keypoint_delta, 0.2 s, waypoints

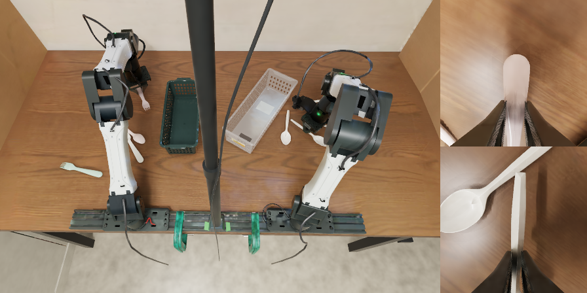R 304 791 498, -15 99 3, 75 9 66, 10. L -322 788 677, -8 100 6, 89 4 45, 18. Camera 838, -1 88 48, 100 1 0

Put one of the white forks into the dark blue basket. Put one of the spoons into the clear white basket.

R494447508517501536506496518 L523427489489496510519499530
